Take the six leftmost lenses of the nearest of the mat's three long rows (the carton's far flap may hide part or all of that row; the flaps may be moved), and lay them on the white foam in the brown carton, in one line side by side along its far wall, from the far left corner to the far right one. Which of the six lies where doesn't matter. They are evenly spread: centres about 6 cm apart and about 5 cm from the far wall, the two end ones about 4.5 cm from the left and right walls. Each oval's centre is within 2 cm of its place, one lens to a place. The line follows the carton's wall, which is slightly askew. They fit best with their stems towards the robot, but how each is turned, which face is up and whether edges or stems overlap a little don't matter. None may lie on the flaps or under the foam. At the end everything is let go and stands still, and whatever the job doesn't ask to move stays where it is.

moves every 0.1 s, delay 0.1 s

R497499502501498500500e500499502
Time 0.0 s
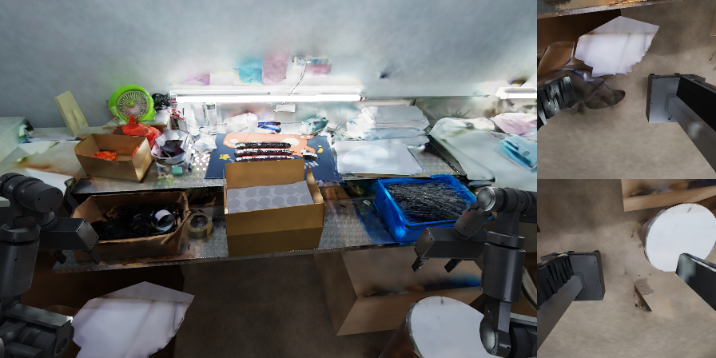C540 R634676358500600500600500501096e643658306 L369672356501600503600499500096e365658303 E500541

R490494509503494500500e501497507
R480488517505489501500e502493514
R471482522507484501500e503490520
R464478524508479500500e504486525
R458476523508476500500e505483528
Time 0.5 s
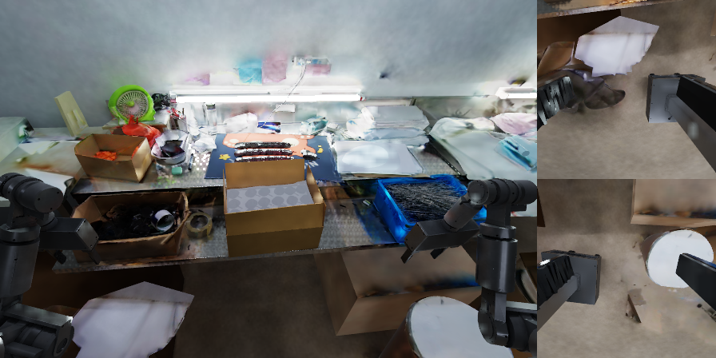C540 R623669366498600509597500522096e644654312 L369672356501600503600499500096e365658303 E500541

R456476519508474500500e507480530
R457477513506474499500e509477530
R460480506504474498500e509475530
R465484500503475498500e511474528
R471488494500476497500e513472526
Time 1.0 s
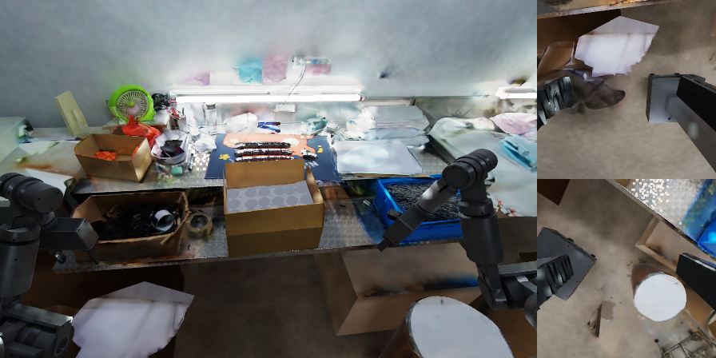C540 R599657372491598517574495567096e648643328 L369672356501600503600499500096e365658303 E500541

R479492491498479496500e513472524
R486496488497481496500e513474520
R493497486495484497500e513476516
R497498487495488497500e512478514
R500500489495492497500e510482510
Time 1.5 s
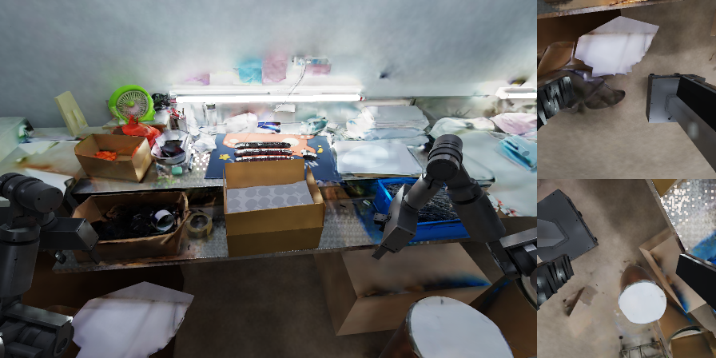C540 R590654365492599508544497590096e654629339 L369672356501600503600499500096e365658303 E500541

R502500492496494498500e507487507
R502500495498497499500e505493503
Re502497501
hold
hold
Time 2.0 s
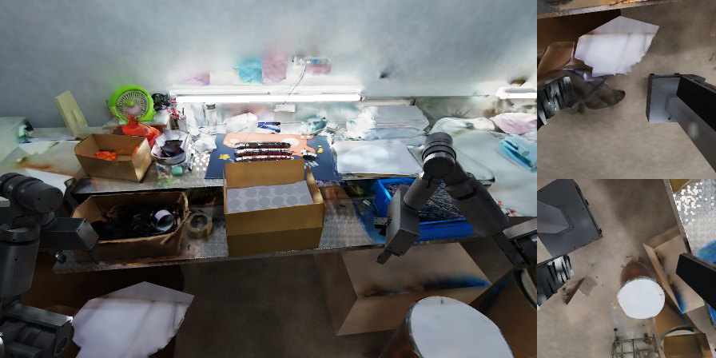C540 R590654362494600503537500593096e657624342 L369672356501600503600499500096e365658303 E500541

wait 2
B505500503
B509501508
B514502511
B518502514
B521503516
B522504517
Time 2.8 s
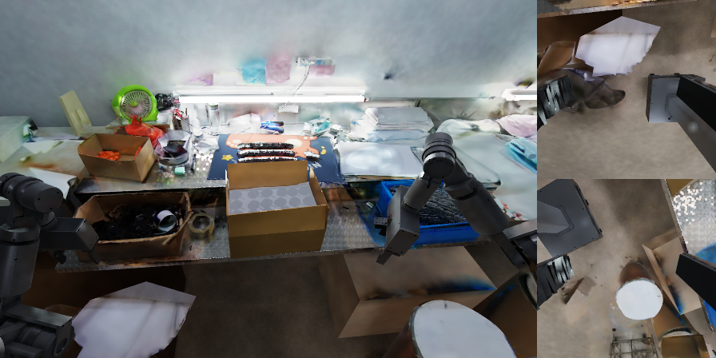C540 R590656360494600503537500593096e657626340 L368674353501600503600499500096e365660301 E500541

B522504517
B522505518
B522504518
B522504518
B522504518
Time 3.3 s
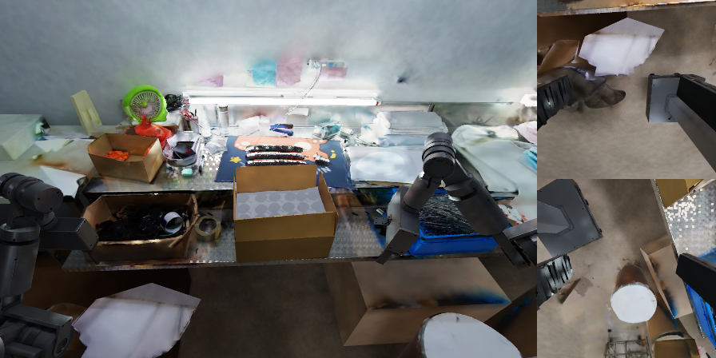C541 R588658362494600503537500593096e656628342 L367676355501600503600499500096e363662302 E500541

B522504518
B522505518
B522505518
B522505518
B522504518
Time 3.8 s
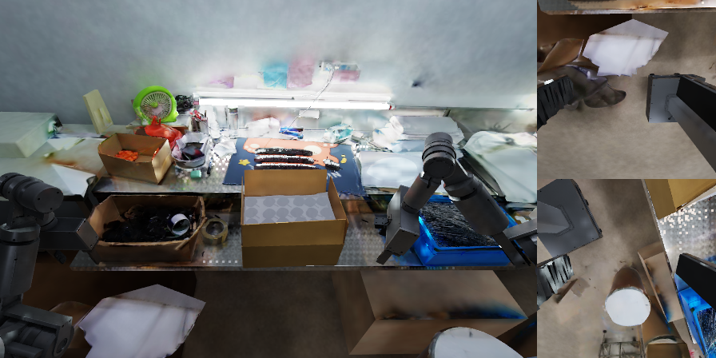C540 R589656361494600503537500593096e656626341 L368674354501600503600499501096e364660301 E500541

B522504518
B522504518
B522504518
B522504518
B522504518
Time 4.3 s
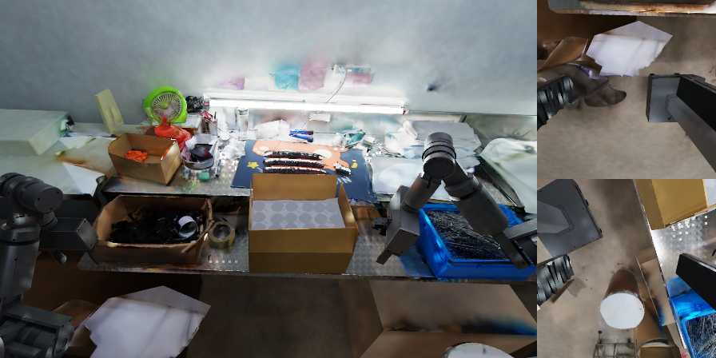C541 R587658359494600503537500593096e655628338 L366676353501600503600499500096e362662301 E500541

B522504518
B521504518
B521504518
B522504518
B522504518
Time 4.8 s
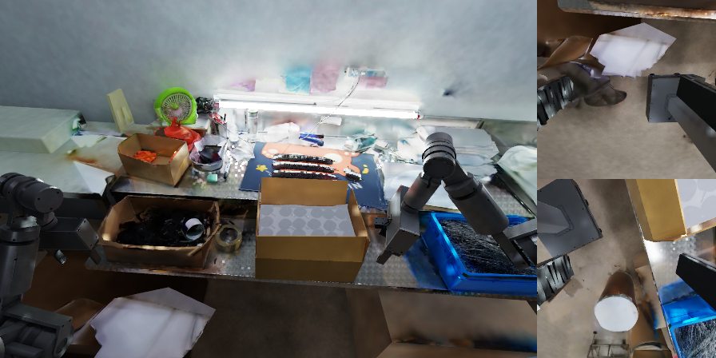C540 R587659361494600503537500593096e655629341 L366677355501600503600499500096e362663302 E500541

B522504518
B522504517
B522504517
B522504518
B522504518
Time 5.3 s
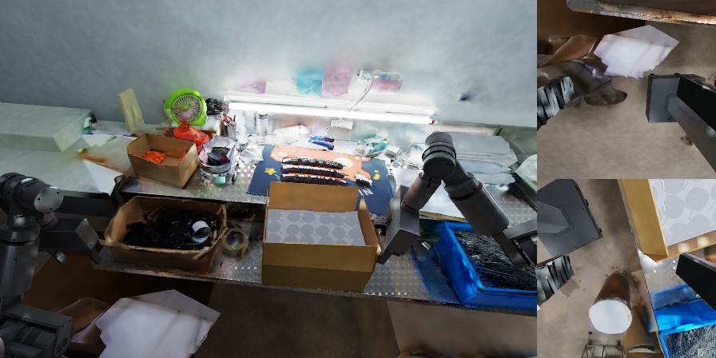C541 R588656361494600503537500593096e655626341 L366674354501600503600499500096e363660302 E500541

B522504518
B522504518
B522504518
B522504518
B522504518
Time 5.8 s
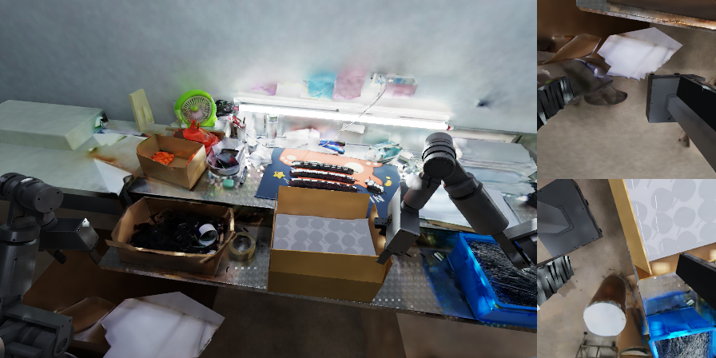C540 R589656359494600503537500593096e656625339 L367674352501600503600499500096e364659299 E500541

B522504518
B522504518
B522504518
B522504518
B522504518
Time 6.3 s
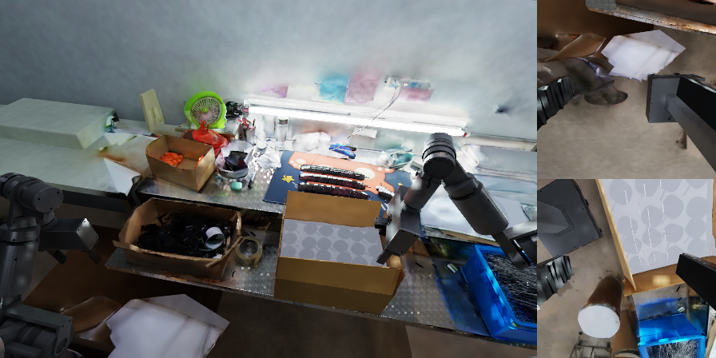C541 R584656358494600503537500593096e652625337 L363674352501600503600499500096e359659300 E500541

B522504518
B522504518
B522504518
B522504518
B522503518
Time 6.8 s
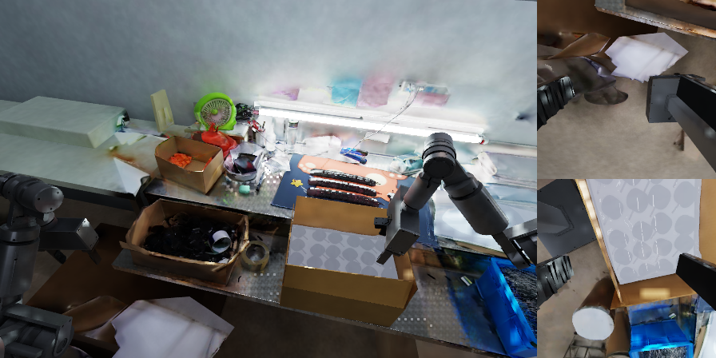C541 R589660362494600503538500593096e656630341 L367678357501600503600499499096e363664304 E500541

B522503518
B522503518
B522503518
B523504518
B523504518
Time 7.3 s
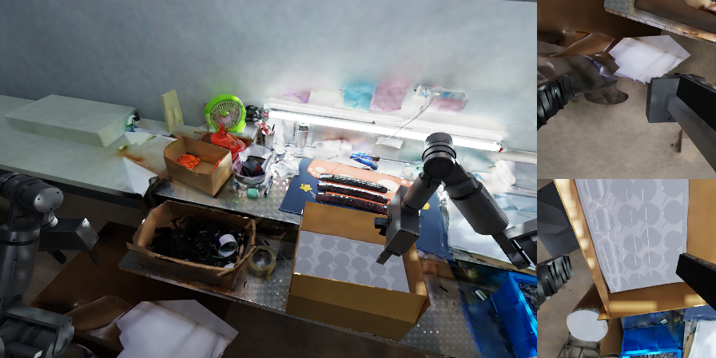C541 R584661364494600503537500593096e651631344 L363679357501600503600499500096e359664304 E500541

B523504518
B522504518
B522503518
B522503518
B522503517
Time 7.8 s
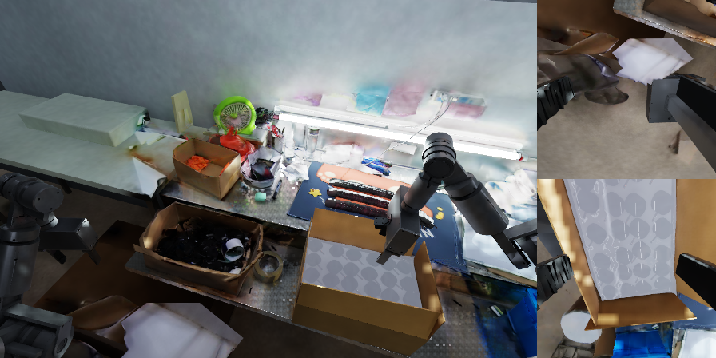C540 R588658362494600503538500593096e655628341 L367676357501600503600499499096e362662305 E500541

B522503517
B522504518
B522504518
B522504518
B522503518
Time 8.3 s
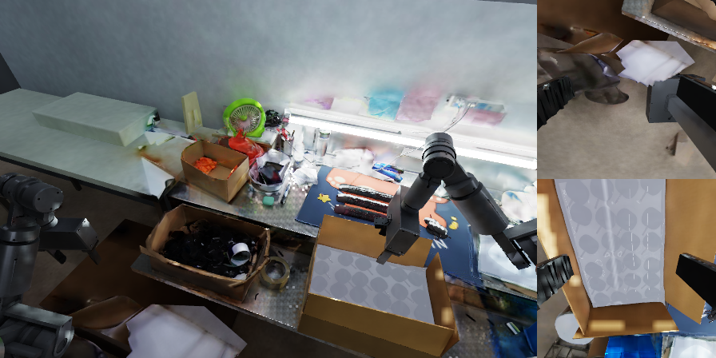C540 R587658358494600503538500593096e654628337 L366676354501600503600499499096e362662302 E500541

B522503518
B522503518
B522503518
B523503518
B523503518
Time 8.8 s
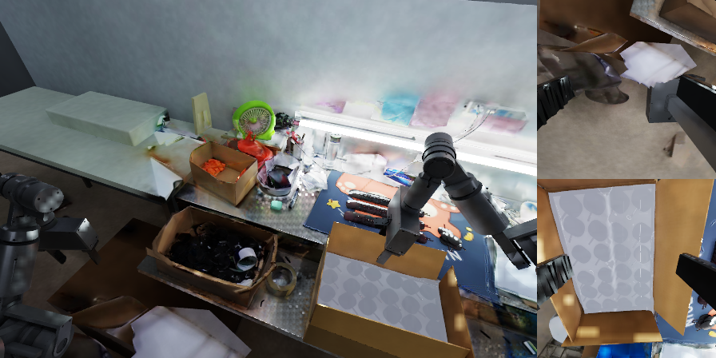C540 R589660359494600503538500593096e656629338 L368678354501600503600499499096e364663302 E500541

B523503518
B522503518
B522503518
B522503518
B522503518
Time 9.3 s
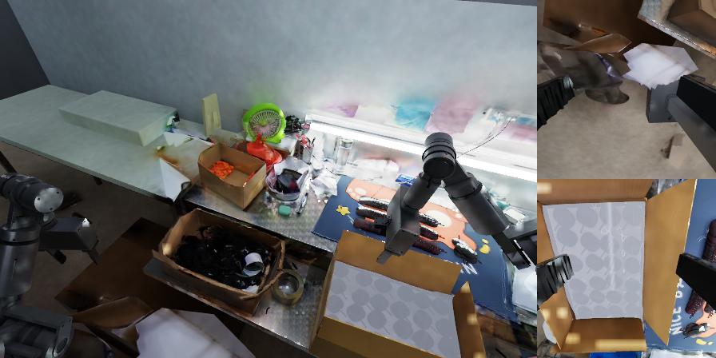C539 R588654363494600503537500593096e655624342 L366672357501600503600499500096e363658305 E500541

B522504518
B522504518
B522503518
B522503518
B518502513
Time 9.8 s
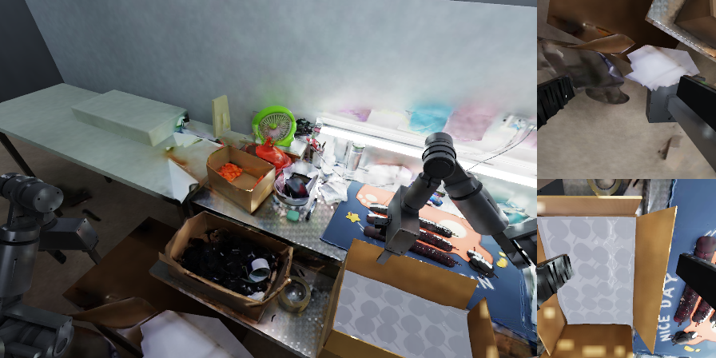C540 R591654359494600503537500593096e659624339 L370672353501600503600499500096e366658301 E500541

B513502509
B508501506
hold
hold
hold
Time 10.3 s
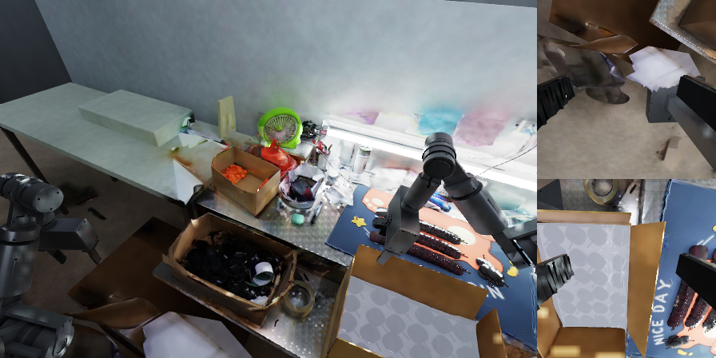C541 R585656357494600503538500593096e653626337 L364674352501600503600499499096e360660300 E500541

hold
hold
R498505506e500502499
R495517520501501503500e502508494
R497533537503503505500e506515487
R506549550505504503500e507520482
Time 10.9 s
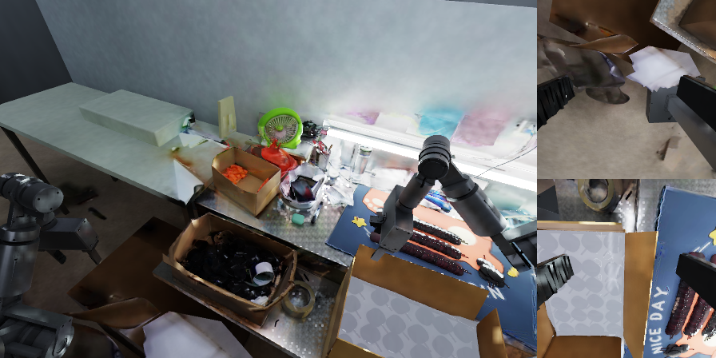C541 R584661364490599505539499592096e653628335 L364674352501600503600499499096e360660300 E500541

R520560555506504500500e508521479
R534567552506503497500e509521478
R543564544506501493500e508518479
R542552530505500492500e507513483
R529533516503500495500e505508489
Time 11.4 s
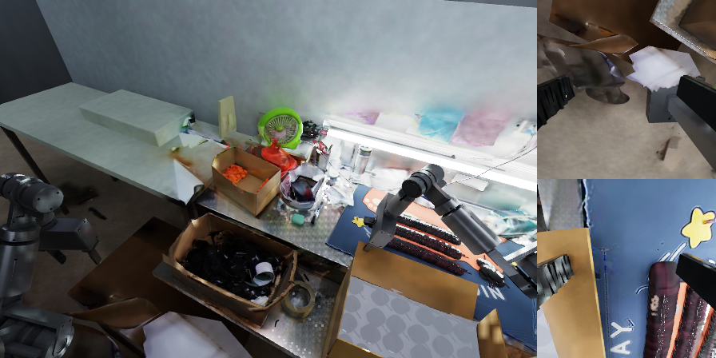C541 R598693393495598518542485589096e657638325 L364674352501600503600499499096e360660300 E500541

R511512504e502504495
R502502500
hold
hold
hold
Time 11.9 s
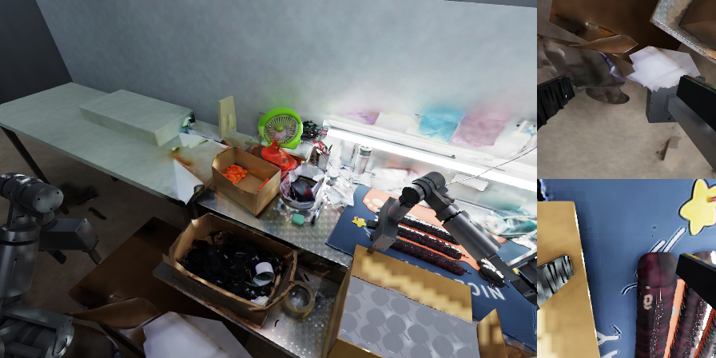C541 R604699395498598520542483589096e658639323 L364674352501600503600499499096e360660300 E500541

R502500504499500501500e498500501
R508498514497500503500e494498506
R513495521494500506500e490495510
R513495521492499508500e488494512
R508496517493499509500e488494512
R503497510496499506500e493496507
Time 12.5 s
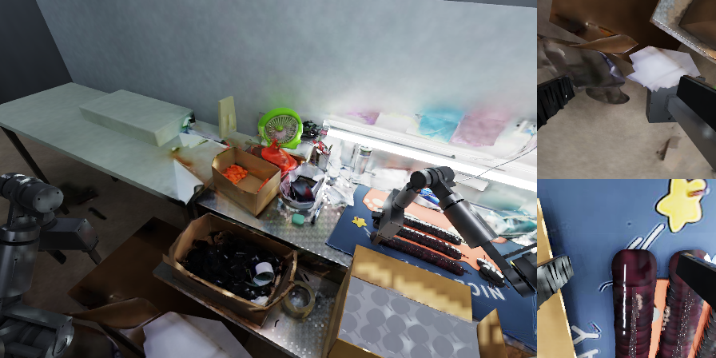C541 R609697404488599510542496591096e655638326 L364674352501600503600499499096e360660300 E500541

R501499503e497499503
hold
hold
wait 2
R500505501500501501495
R501510502500502501495
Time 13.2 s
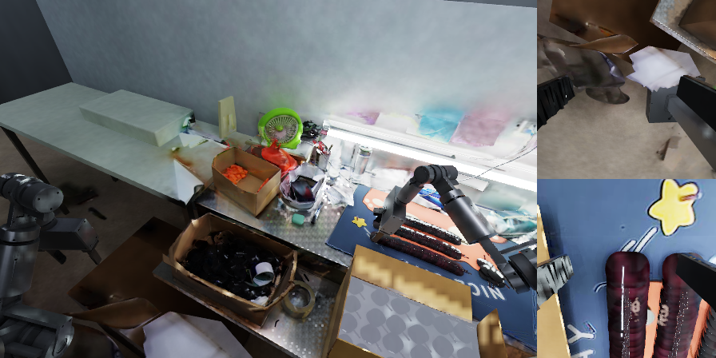C541 R609697406485599507541500591095e653637328 L364674352501600503600499499096e360660300 E500541

R501511502500502500492
R500510501500502500492
R500506500499501500492
R500506500499501500492
R499508501500500500492
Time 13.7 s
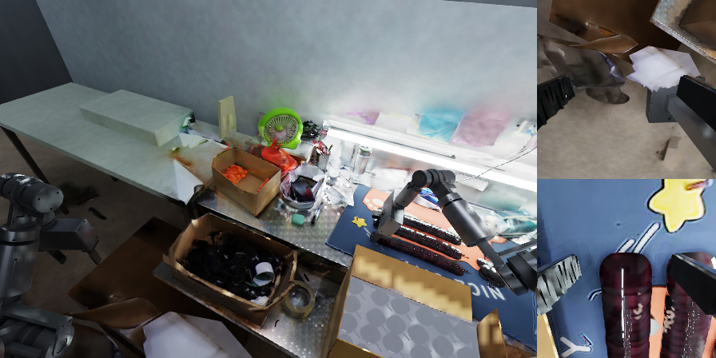C541 R610702406484598507544500590081e652638327 L364674352501600503600499499096e360660300 E500541

R500506500500500500492e495505497
R500505499500500500492e495506497
R499506499500500500492
R500506500500500500495
R500504500
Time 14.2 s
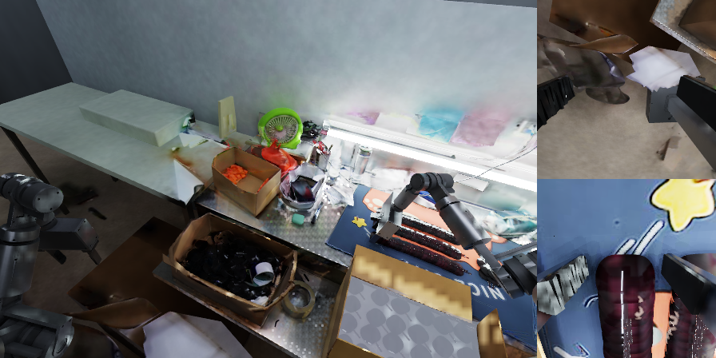C541 R610705406484598507544500590068e650640326 L364674352501600503600499499096e360660300 E500541

R500503500
R500504500
R500502500500500500495
R500501500500500500495
R500500500500500500492
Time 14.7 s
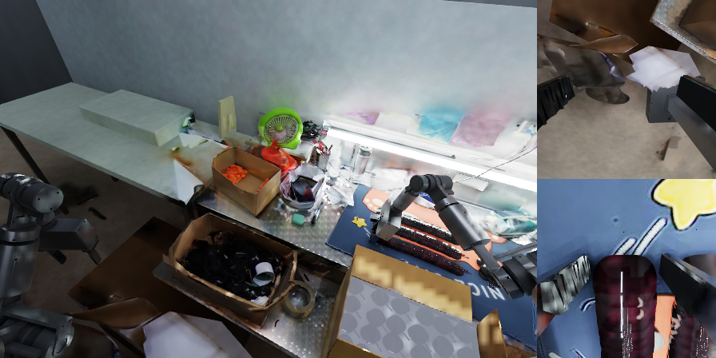C541 R610706406484598507544500590064e650640326 L364674352501600503600499499096e360660300 E500541

R500500500500500500492
R500500500500500500492
R500500500500500500492
R500500500500500500492
R500500500500500500495
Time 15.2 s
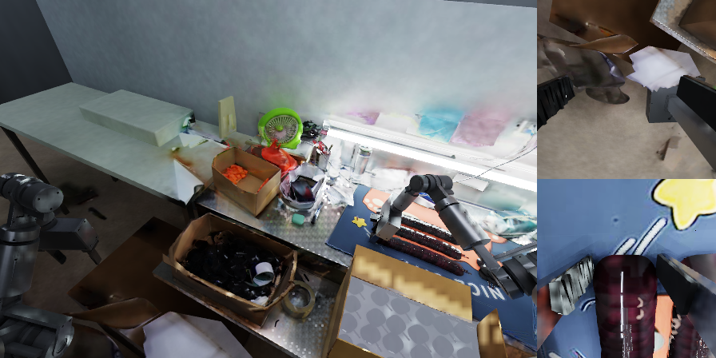C541 R610706406484598507544500590057e650640326 L364674352501600503600499499096e360660300 E500541

R500500500500500500506
R499496500
R499493500
R499489501
R499487501
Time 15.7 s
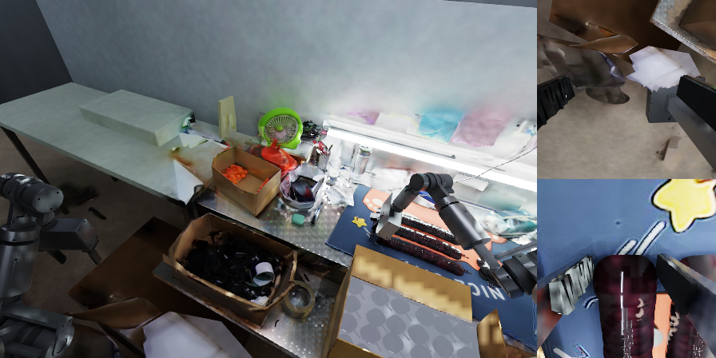C541 R609704406484599507544500590057e650640326 L364674352501600503600499499096e360660300 E500541

R500493501
R500498501
Re496503499
Re496503499
hold
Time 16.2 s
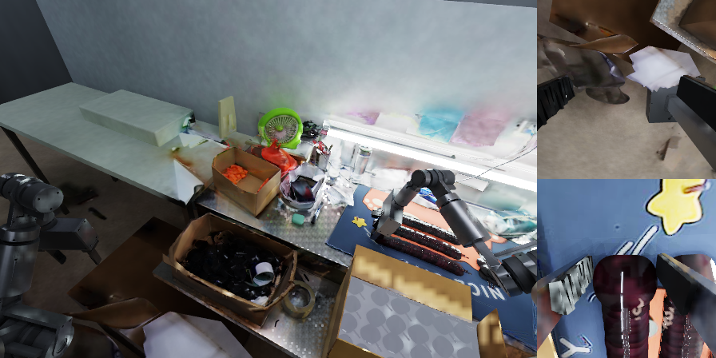C541 R609701407484598508544500590057e649639327 L364674352501600503600499499096e360660300 E500541

hold
hold
hold
hold
hold
